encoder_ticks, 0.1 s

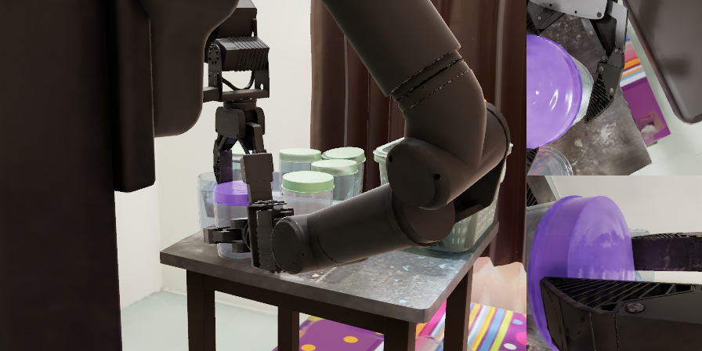R joints -8 -36 71 -96 -21 -12 -16, 321 76 37, 62 74 -26, 77 -64 1, 82. L joints -90 32 -112 -112 -27 -28 -65, 305 61 105, 0 1 -100, 39 92 1, 89. Camera -621 -570 405, 82 52 -23, 53 -85 0
1952,1641,2852,952,1808,1913,1868,82,1025,2414,769,777,1739,1724,1303,89

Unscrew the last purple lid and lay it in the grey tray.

1952,1641,2852,951,1808,1913,1866,62,1058,2450,784,722,1781,1906,1249,70
